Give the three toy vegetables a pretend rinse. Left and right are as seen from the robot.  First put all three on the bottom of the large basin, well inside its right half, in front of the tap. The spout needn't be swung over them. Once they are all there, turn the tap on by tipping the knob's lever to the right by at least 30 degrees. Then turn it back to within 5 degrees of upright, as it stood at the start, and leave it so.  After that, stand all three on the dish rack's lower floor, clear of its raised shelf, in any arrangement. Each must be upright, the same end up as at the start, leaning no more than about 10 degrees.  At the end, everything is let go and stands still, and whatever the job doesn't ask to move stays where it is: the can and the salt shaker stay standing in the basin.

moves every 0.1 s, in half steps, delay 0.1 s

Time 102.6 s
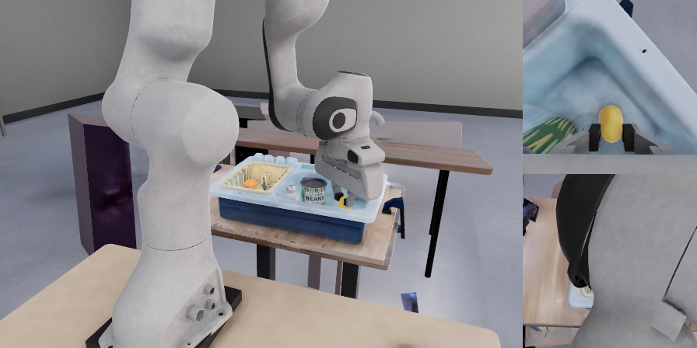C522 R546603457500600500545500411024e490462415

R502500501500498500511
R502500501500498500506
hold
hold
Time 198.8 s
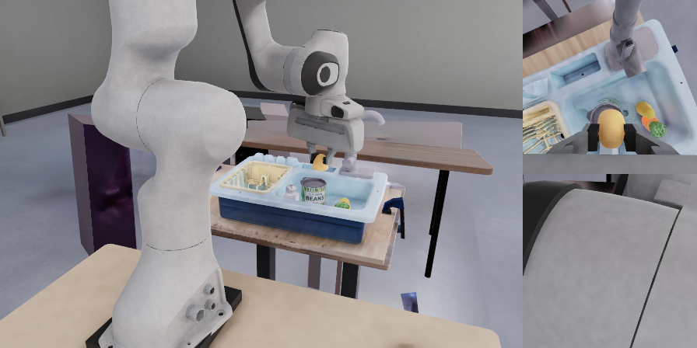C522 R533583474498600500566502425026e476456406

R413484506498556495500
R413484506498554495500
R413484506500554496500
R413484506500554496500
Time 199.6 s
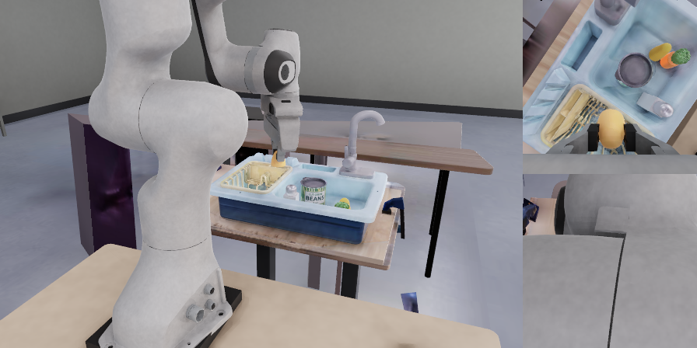C522 R507583480499600499516500401026e469455402

R422490506501554498500
R427494506501550498500
R437520502501544498500
R447544500501538498500
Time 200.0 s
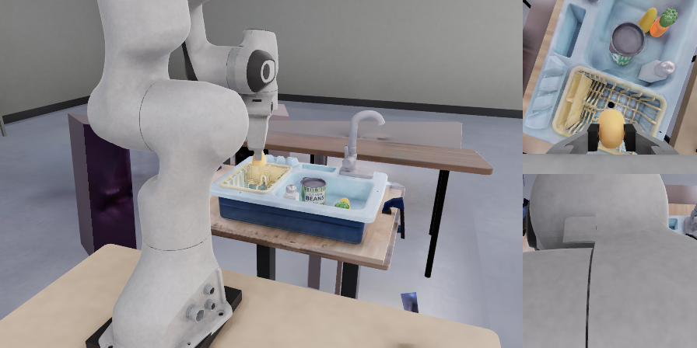C522 R496583483499600499491499400026e466454402

R464564496501528498500
R480574495500518500500
R493568497497510501500
R498560499496506500500
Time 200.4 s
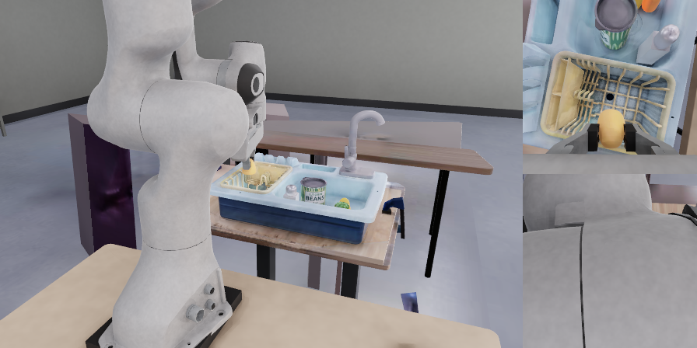C522 R490590482500600501479501402026e467455406

R500550500
R503538504
R505530504
R508524506
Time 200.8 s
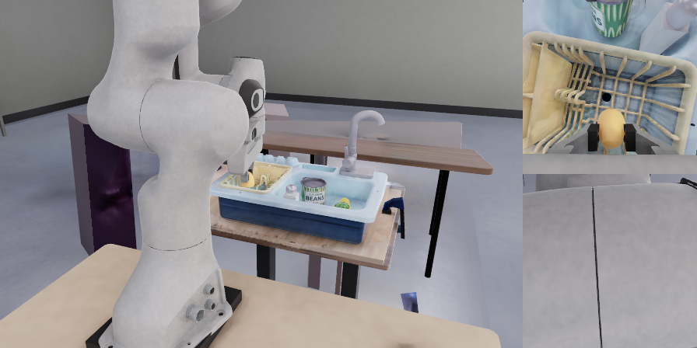C522 R489598482499600500478500403026e471457414

R508522506
R510522507
R509522504
R509522504
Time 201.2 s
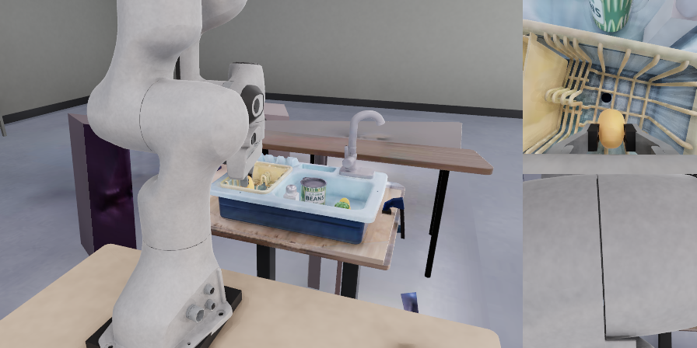C522 R489601482499600500477500403026e472458417

R508516506
R508512506
R508506506
R508504506
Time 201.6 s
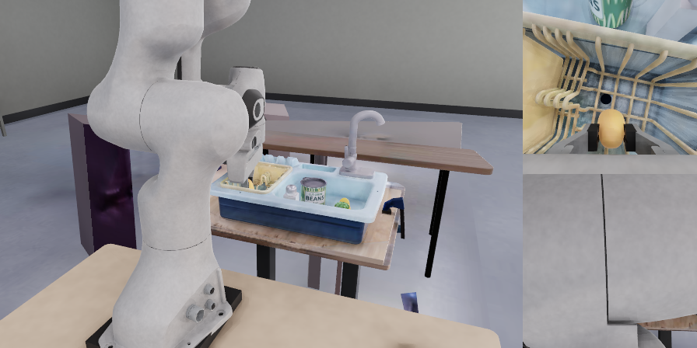C522 R489603482498600500477500403026e473459419

R508504506
R506504505
R505504504
R501504503
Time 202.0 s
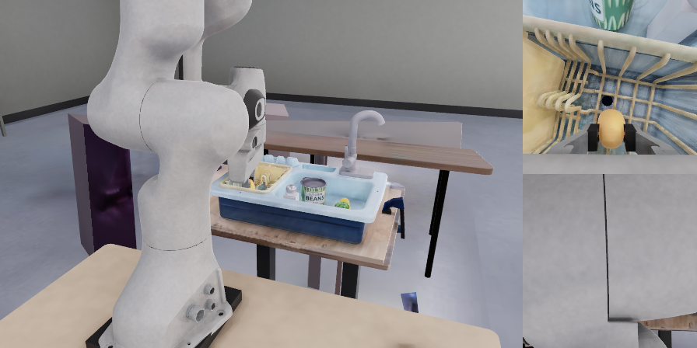C522 R490603482499600500477500403026e474459419

hold
hold
hold
hold
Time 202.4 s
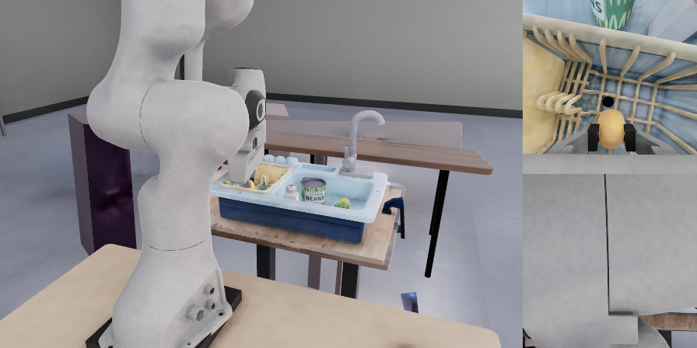C522 R490603482500600499476499403026e474460420

hold
hold
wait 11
R501496498502500501514
R501496498502500501511
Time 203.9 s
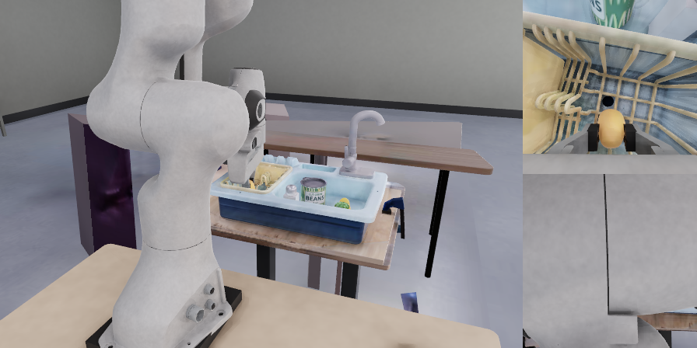C522 R490603482500600499476499403028e474460420

R503496499502500501506
R503496499
R501496498
R501498498
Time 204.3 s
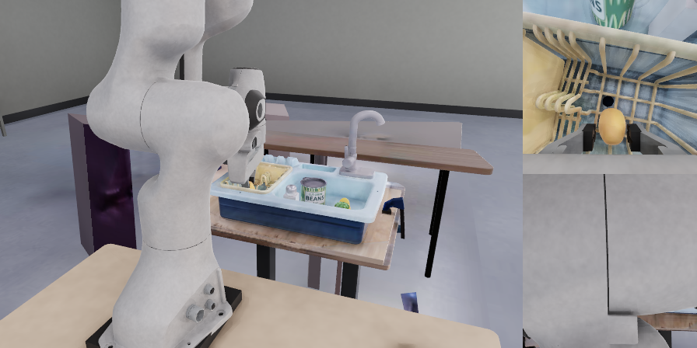C522 R490603482500600499476499403034e474460420

hold
R499482497
R498466499
R496430498
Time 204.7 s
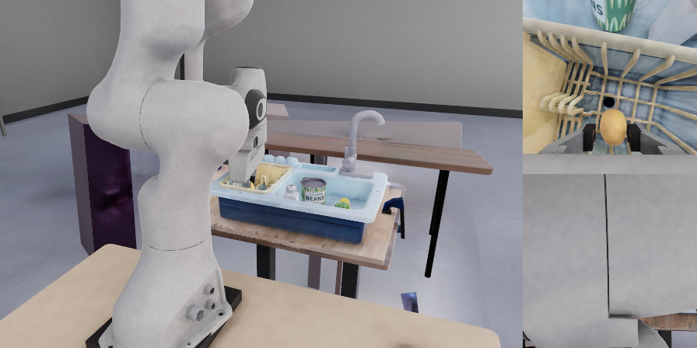C522 R491602483499600500476500403034e474459419

R495400496
R515388487501488498500
R534388479501478498500
R558424465501468498505
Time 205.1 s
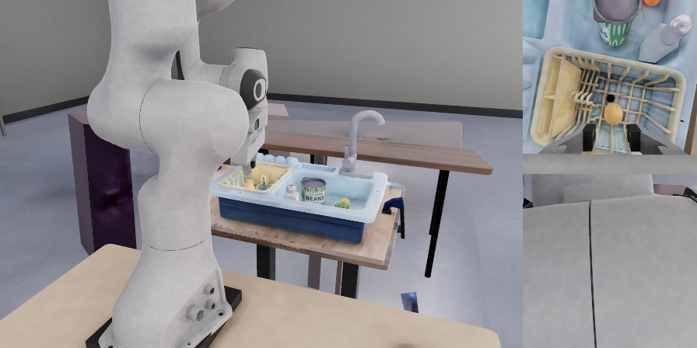C522 R492590483499600499479499402034e469456408

R577462454501462498505
R559494459500472500500
R562512461497468501500
R566516462497462501500
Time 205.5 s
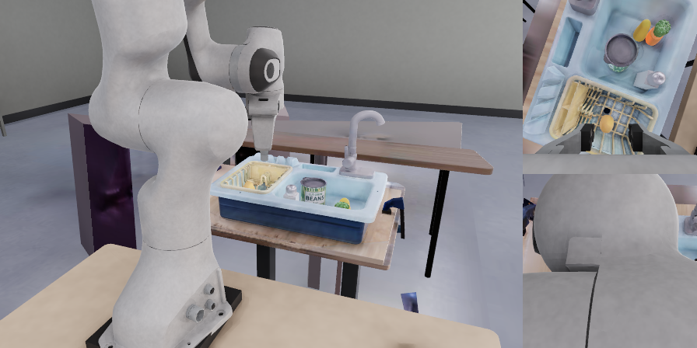C522 R502582478500600501496501400038e465454398

R552514474498468499500
R563514470496466498500
R570516469496462498500
R558516476496468498500
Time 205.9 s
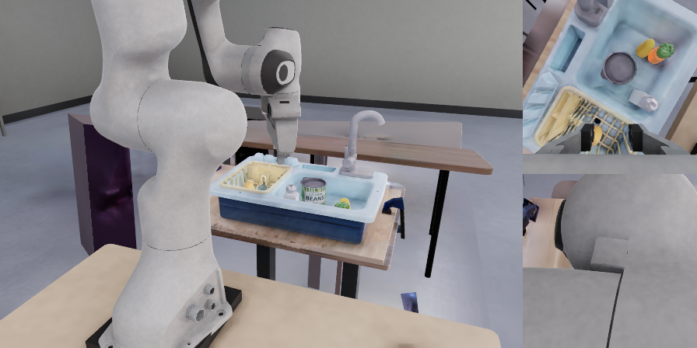C522 R510582473499600501514502401038e467454397

R568518472496466498500
R577518472497462496500
R565518479495468496500
R576520478495466496500
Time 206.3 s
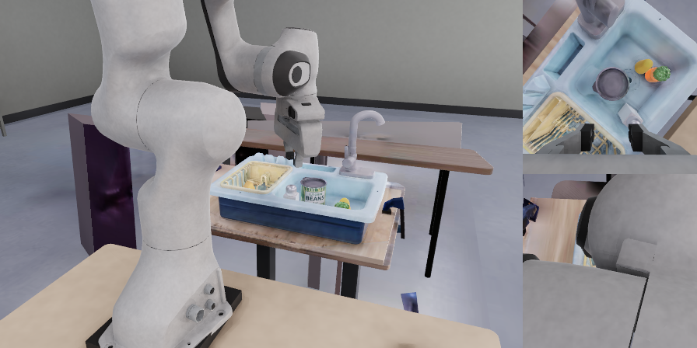C522 R519582468498600502531502405038e469454396

R583520479495460496500
R570520487495468497500
R577522481495466497500
R577522481495466497500
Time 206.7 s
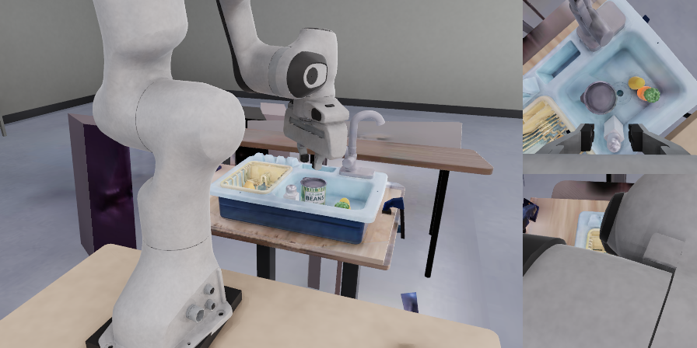C522 R528582464499600502547503412038e471454397

R572522483495468497500
R568522483495472497500
R561520487495474497500
R553520490495478497500
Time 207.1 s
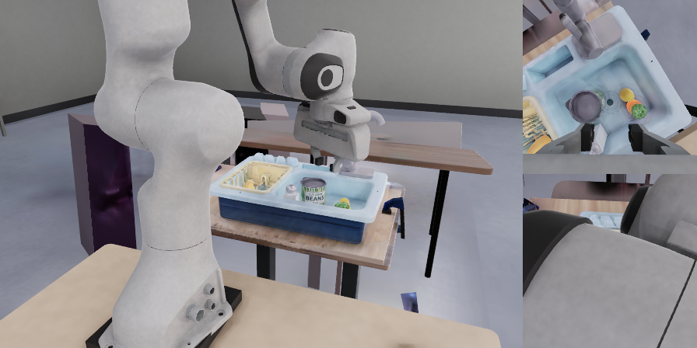C522 R536583460499600502560503420038e474455398

R548518492495480497500
R541518493495484497500
R533518496495488497500
R530518497495490497500
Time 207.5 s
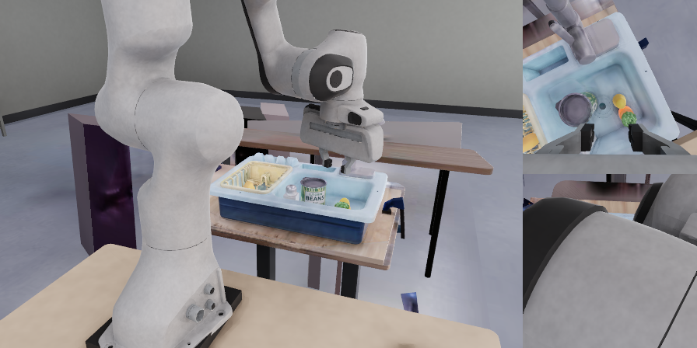C522 R541583459499600502567502426038e476455400

R530518497495490497500
R533518496495490497500
R536518493495490497500
R533518496494492499500
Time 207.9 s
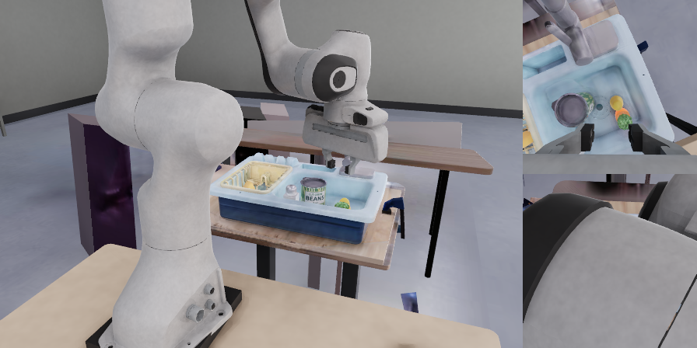C522 R543583458499600502571502429038e477455400

R528518497494494499500
R522518501494496499500
R517518501
R515516500
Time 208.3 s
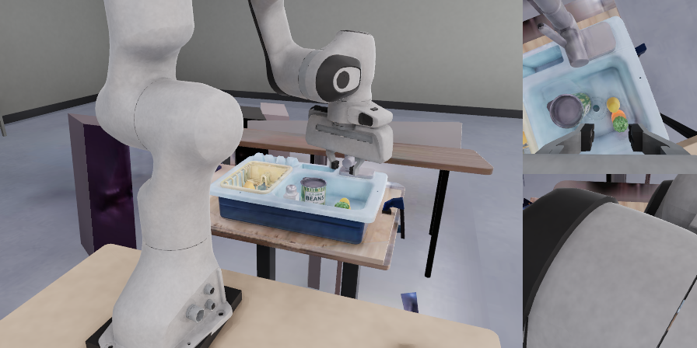C522 R545583457499600502572502431038e478455401

R515516500
R515514500
R511512501
R506506501
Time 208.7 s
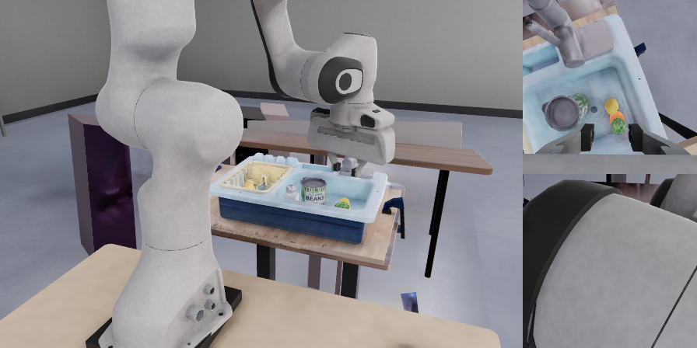C522 R546585457499600500573501431038e479456403

hold
R496498503
R495496502
R495496502
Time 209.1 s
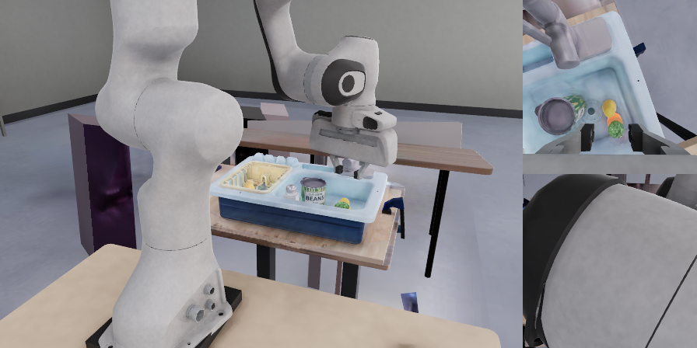C522 R547586457499600499573500432038e480456404

R496496500
R496496498
R496496498
R496496498
R496496498
R496496500
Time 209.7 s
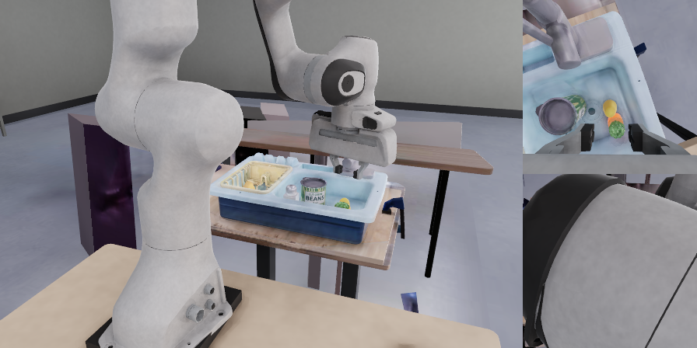C522 R547586457499600499573500432038e480456404

R496496500
R496496498
R496496498
R496498498
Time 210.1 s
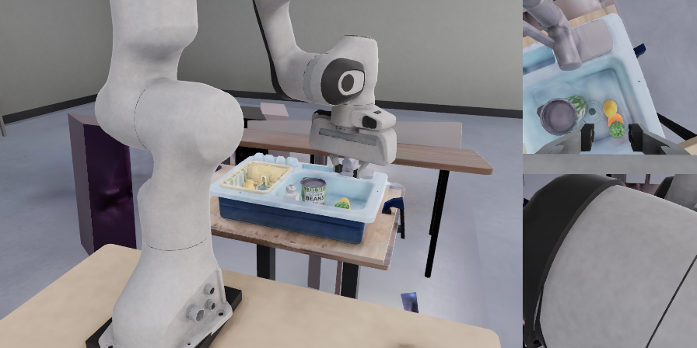C522 R547585458500600499573500432038e480456404

R497500496
R497500496
hold
hold
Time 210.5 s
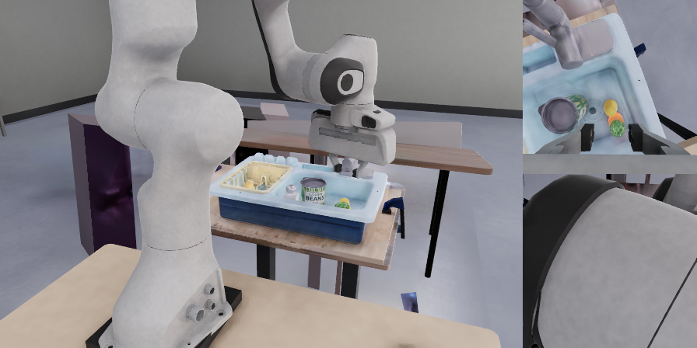C522 R547585457500600499573500432038e480456404

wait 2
R500518500
R500534500
R500558500
R502574501
R505580504
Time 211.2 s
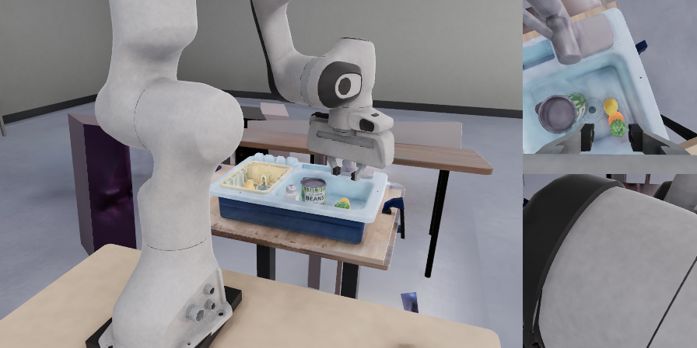C522 R546588457500600500573499432038e480457405

R506576507
R507568510
R507558512
R508546515
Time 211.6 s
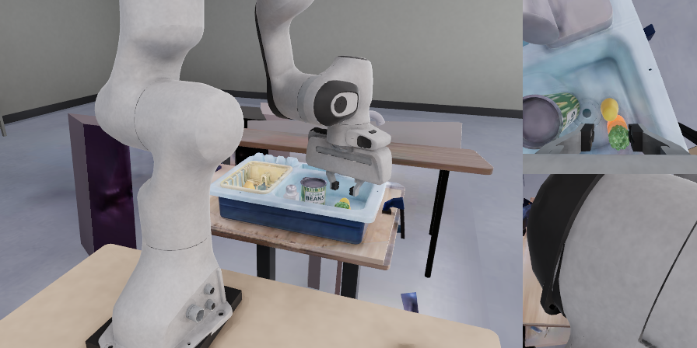C522 R545596455500600499572499431038e484459410

R509538513
R511536514
R513536515
R514538513
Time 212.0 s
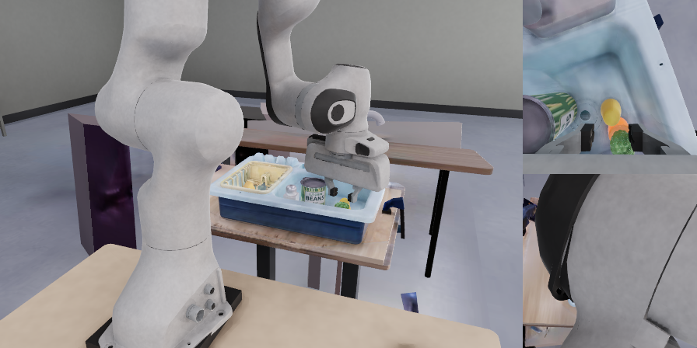C522 R545599456500600499572499431038e486460413

R514538513
R515532511
R515528511
R515524511
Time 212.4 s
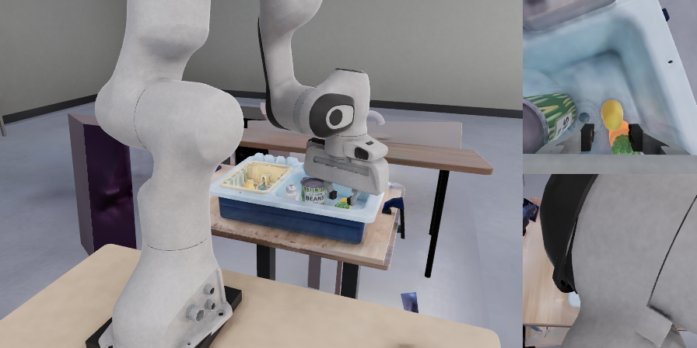C522 R545602456500600499572499431038e488461415

R515520511
R515520511
R515520509
R514518509
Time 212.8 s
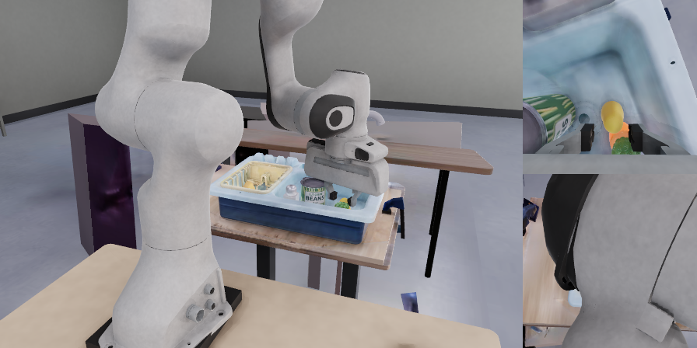C522 R545602456500600499573499431038e488462416

R511516505
R505510503
hold
R497496501
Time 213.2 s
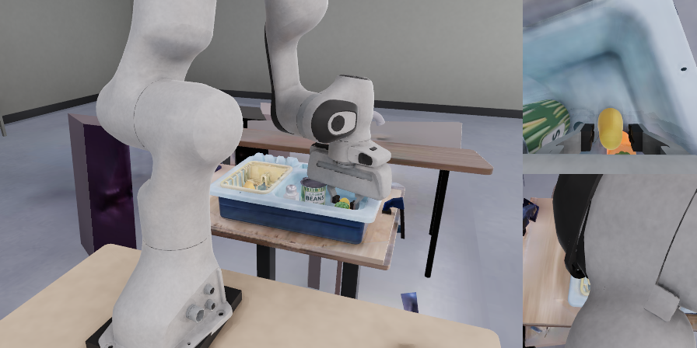C522 R547605457500600499573500432038e491463419

R497492501
R496492498
R496492498
R496492498
R496492498
R496492498
R496492498
R495494497
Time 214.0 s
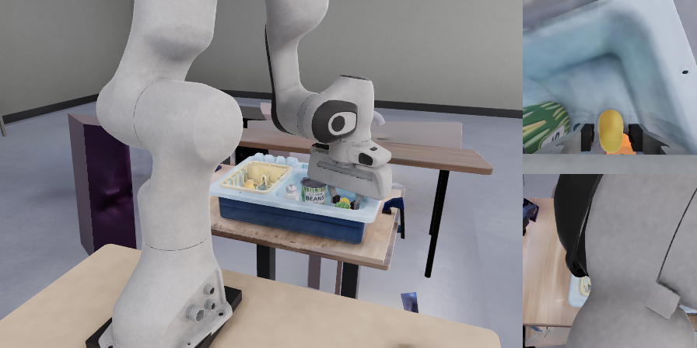C522 R547605458500600499573500432038e491463419

R495498496
R494500495
R495500496
R497500496
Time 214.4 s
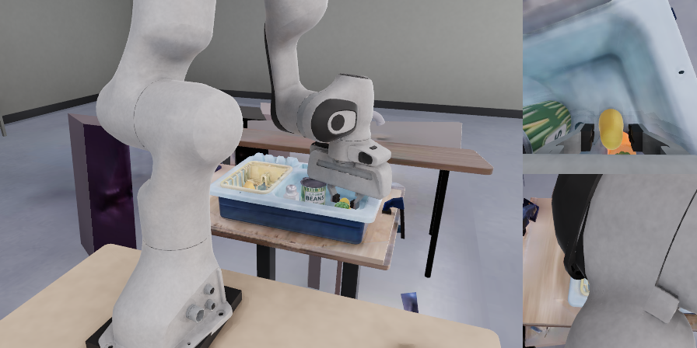C522 R547604457500600500573500432038e490463418

hold
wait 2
R500500500500500500495
R500500500500500500495
R500500500500500500494
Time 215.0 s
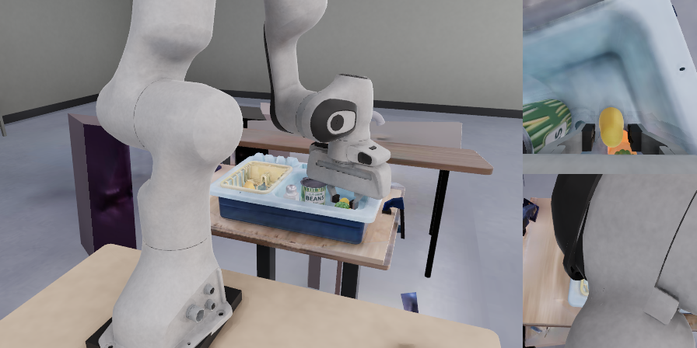C522 R546604457500600499573500432032e490463418

R500500500500500500494
R500500500500500500494
R500500500500500500494
R500500500500500500495
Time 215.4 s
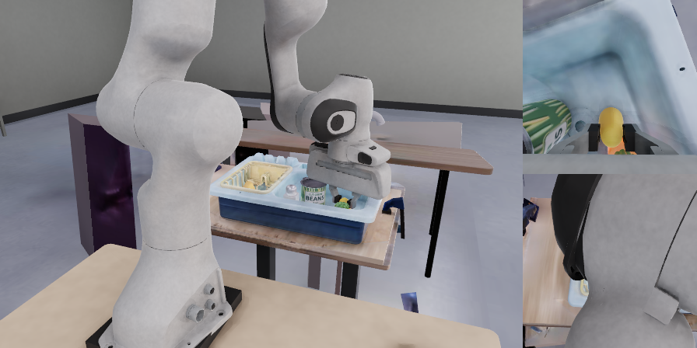C522 R546604457500600499573500432025e490463418

R500500500500500500495
R500482500500500500507
R500462500
R500424500
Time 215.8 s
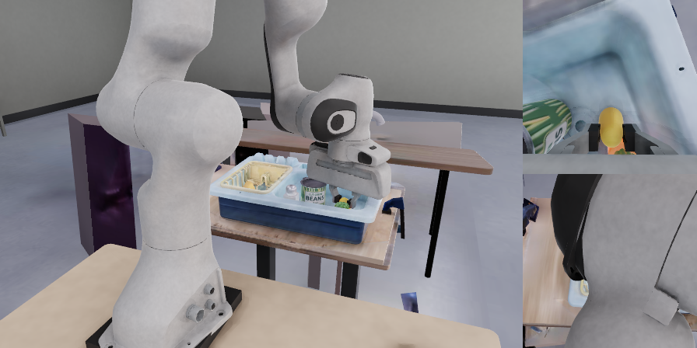C522 R546604457499600499573500431024e489462417

R499390502
R489370506501508498500
R478362510502514496500
R454398518500528496500
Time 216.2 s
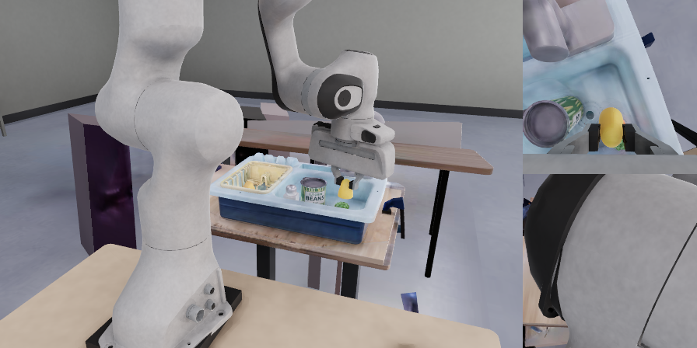C522 R547590458498600500572501430024e482458408

R434440522498540495500
R419480526497548496500
R415502531495550497500
R418510534495550497500
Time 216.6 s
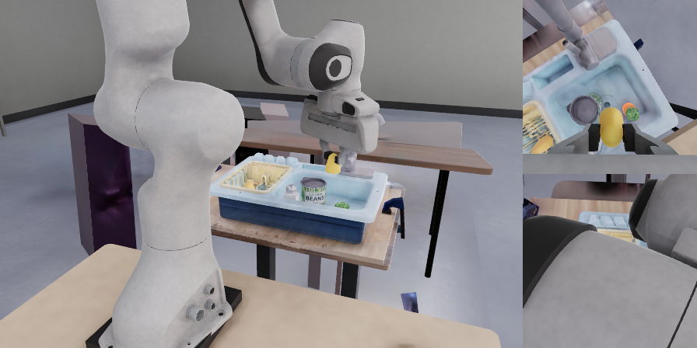C522 R537579461498600502556503417024e473454397

R422506534495552496500
R424502535496554494500
R424500535498554495500
R424498535500554496500
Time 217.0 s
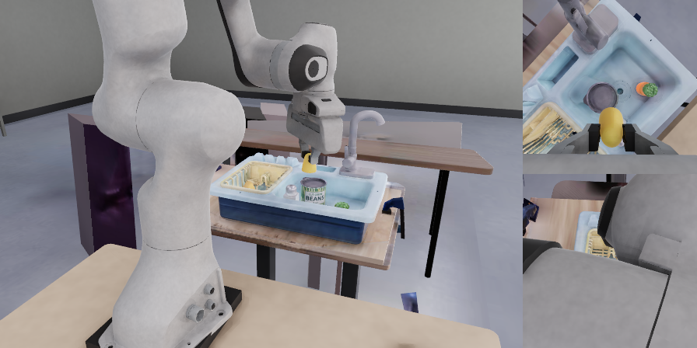C522 R525580467498600499532500405024e470454396

R423498537500554496500
R423498537502554496500
R420498538502554496500
R426502536502552496500
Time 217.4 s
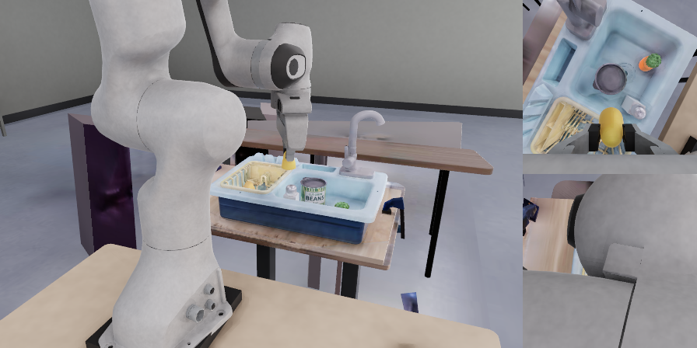C522 R513580472498600499506499400024e467454396

R431508534502548496500
R443534528502540496500
R453558524504534497500
R471556520503524499500
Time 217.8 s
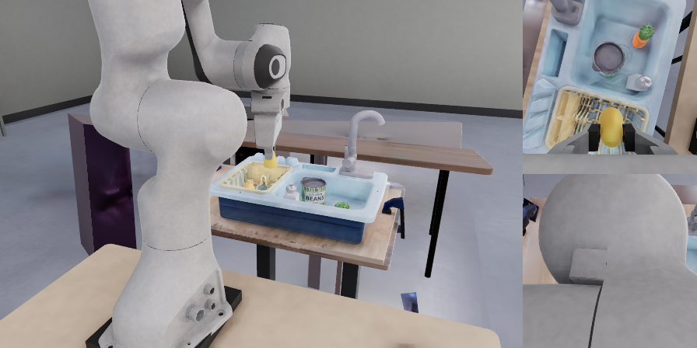C522 R503581476500600499483499401024e465454396

R483570517502514501500
R494572517500508500500
R499568517
R499566517
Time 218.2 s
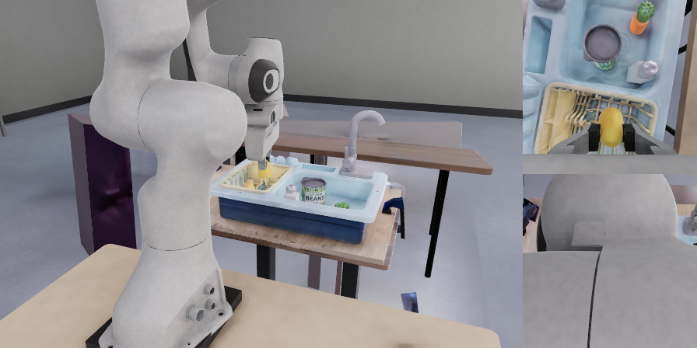C522 R500588476500600500477500403024e467455402

R500560515
R501552516
R501546516
R503538517
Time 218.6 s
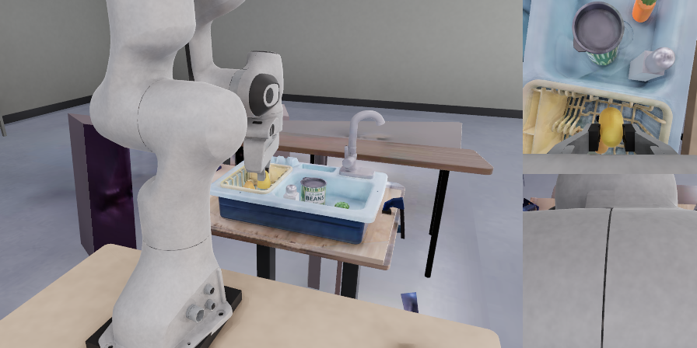C522 R500594476499600500476500403024e471456408

R503534517
R505534518
R505534518
R505534518
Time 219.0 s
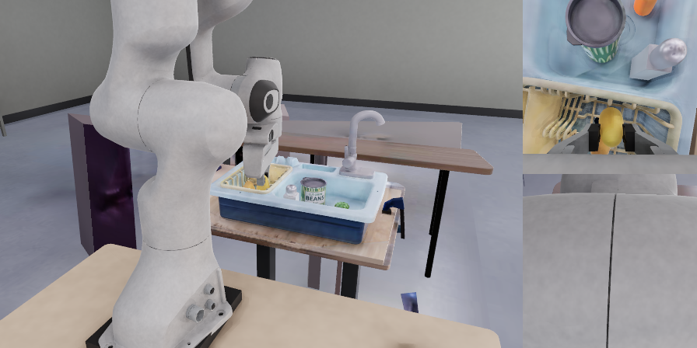C522 R499597476499600500476499403024e472457411

R507530519
R507524519
R507520519
R509518519
